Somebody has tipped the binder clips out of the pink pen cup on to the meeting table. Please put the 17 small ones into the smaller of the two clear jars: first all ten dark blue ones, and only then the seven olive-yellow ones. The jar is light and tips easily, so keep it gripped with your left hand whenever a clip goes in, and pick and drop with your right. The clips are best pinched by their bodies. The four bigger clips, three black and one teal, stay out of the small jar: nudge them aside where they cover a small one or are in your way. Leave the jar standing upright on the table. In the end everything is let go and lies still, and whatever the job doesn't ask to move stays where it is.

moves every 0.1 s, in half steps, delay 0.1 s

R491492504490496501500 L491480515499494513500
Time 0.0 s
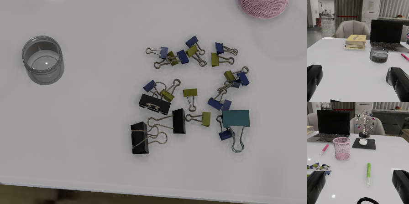C571 R574676289498512599600494503089 L434678297509510599600500491090

R482484510479490499500 L482462529499490525500
R471472520468484499500 L485438559500492542500
R464456527463482498500 L492412582505498553500
R458454538461480499500 L514420607504512554500
R455460543459480498500 L530438619503524551500
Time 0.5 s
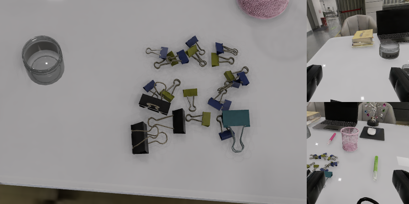C571 R570675291491528595599493511089 L431675303504518598598517493090

R469470530473488498500 L527458585503522533500
R462476535472486497500 L544490588498536522500
R451480545464484494500 L560518601489546517500
R437484560456480492500 L570546604482556510500
R431490566455480489500 L573562592480558502500
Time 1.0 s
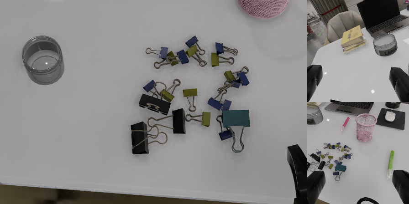C571 R560672298480552583597497525089 L437674323516528595587542473090

R425504564455480486500 L566576564477556491500
R419516563454478483500 L559580546476554485500
R417526554457480483500 L548574525475548480500
R418532548459480482500 L541568514477542476500
R427532537466484483500 L531552503480534476500
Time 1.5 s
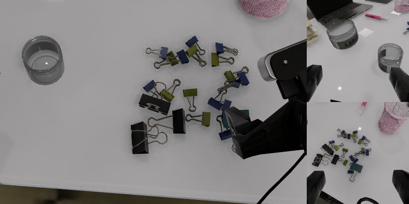C571 R542679313476581553590499543089 L454699334557547567565523428090

R437532529470486484500 L525540497483528478500
R446528519473488486500 L518526494487522480500
R452526513475488487500 L515518495490518482500
R468512506483492489500 L507504500497512486500
R482500498488494493500 L504492505501506491500
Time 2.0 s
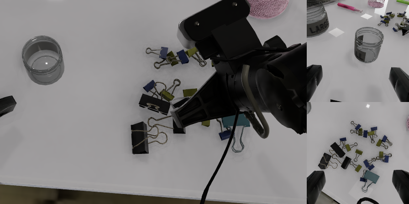C571 R528690320480592533585499552089 L460712330576547545551500414090

R495486492493498496500 L498482511506502494500
R503478492 L496476514508498498500
R505474491 L495474516510498499500
R506472490 L495474516509496501500
R506474490 L495474516509496501500
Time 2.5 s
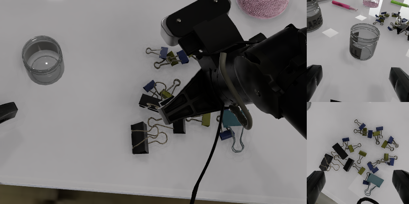C571 R525693320482594529584500554089 L461714329579546541548496413090

R506474490 L495474516509496501500
R505476491 L496476514509496501500
R504480493 L497480512507498500500
R502486497 L497486508
R501494498 L499492506
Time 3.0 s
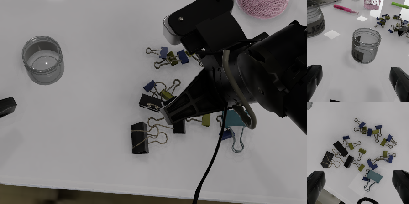C571 R526690319482594528584500554089 L461712330579545543549499413090

L498496503
hold
hold
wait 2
R495512523502472489500 L528498496500500500485
R490524546502446478500 L556494493500500500485
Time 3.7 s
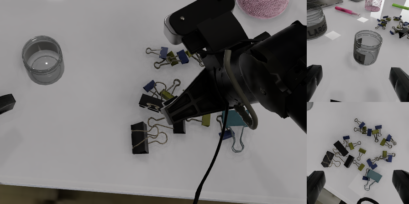C571 R526689320482594529584499555089 L460711331578544544549499413086

R487536560502416466500 L568502497500500500493
R492548563498402461500 L562514503
R497546555498394461460 L551524513
R500540545495392462460 L546532517
R500538542493392465460 L543536522497500505500
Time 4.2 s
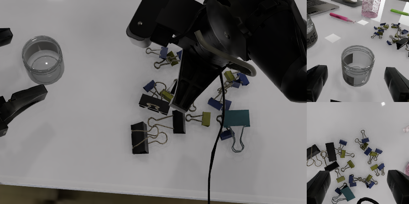C571 R521696330487597521535485592065 L472710332579542545550499413075

R500540542492390467478 L540534522
R501548543489396472491 L526526516
R504554543486402473500 L513518506
R508558529484436481500 L504514500
R512560512481468486500 L504512498
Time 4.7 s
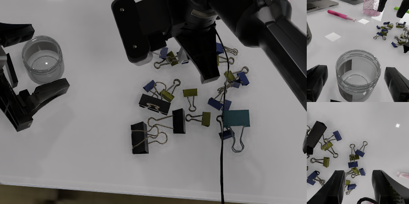C571 R517706338493599509462489592034 L478714336578543545551499414075

R515538498486492489500 L504512498498502503486
R516516493490500494500 L504512498500502504486
R515498491493500496500 L501508498498502503493
R515492491 L501506498
R517492492495502497500
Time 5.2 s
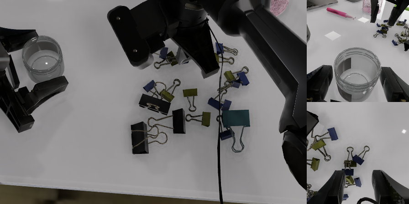C571 R517714339496600504453495588034 L478715336578544545550499414062

R517494492495502497500
R514494492 L501500498500502500492
R509494494 L501500498500500500492
R505494496
R502494497
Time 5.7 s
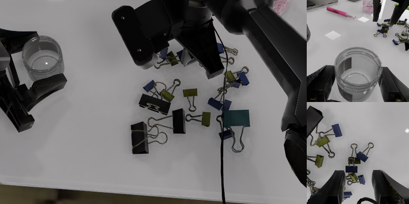C571 R519714339497600502454497589034 L478715336578545545550499414055

R501496498
hold
L498500499500500500489
L498500499500500500489
L498500499500500500494
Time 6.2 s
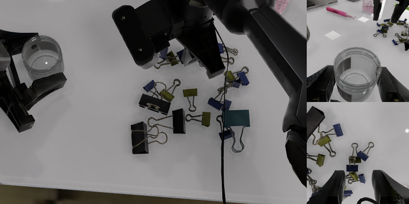C571 R519713338497600502454497589034 L478715336578545544550499413050

L498500499500500500494
L498500499500500500494
L500500500500500500504
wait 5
R504518498498502496500
R509536494496504495500
R508542495496504495500
R503544499
R501534503
R500526504
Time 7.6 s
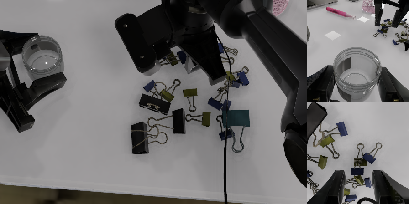C571 R520717337499600500454500589034 L478715336578545544550499413050

R499518502
R499516502
R499514502
R499514502
R499512502500502500495
